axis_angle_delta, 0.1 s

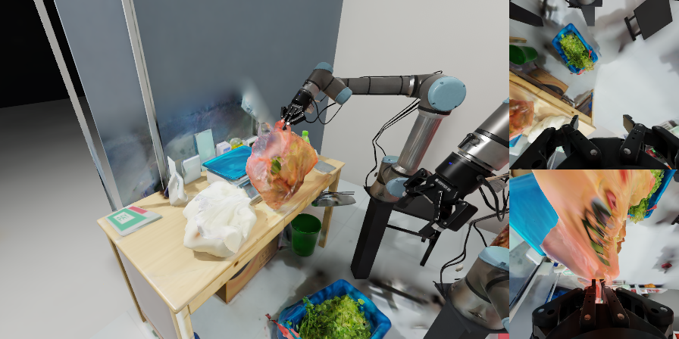R 608 -186 374, 58 43 -69, -64 76 -7, 11. L 377 373 345, 46 -1 -89, -1 100 -1, 88. Camera 728 790 706, 0 -88 -48, -100 0 0

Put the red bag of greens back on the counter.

right position: -1.5 -1.5 -0.9; rotation: 0.45 0.73 -0.51 0.7; gripper: 0.0
left gripper: 8.8
